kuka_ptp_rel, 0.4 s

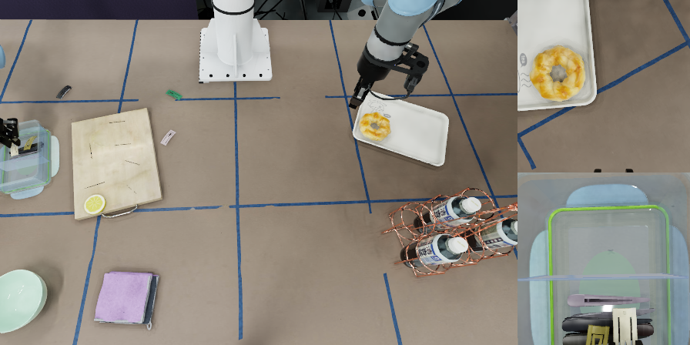R joints 57 -105 96 -53 125 30, 383 -672 50, 0 0 -100, 22 -98 0, 20. L joints -42 -103 -125 -79 -119 -118, 384 318 205, 0 1 -100, 86 -51 0, 24. Camera 853 1 810, -41 6 -91, 6 100 4

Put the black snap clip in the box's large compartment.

R: PTP_REL {A1 -0.47, A2 -7.87, A3 12.23, A4 -4.16, A5 -0.29, A6 7.71}
R: GRIP(35.3)
L: GRIP(24.2)
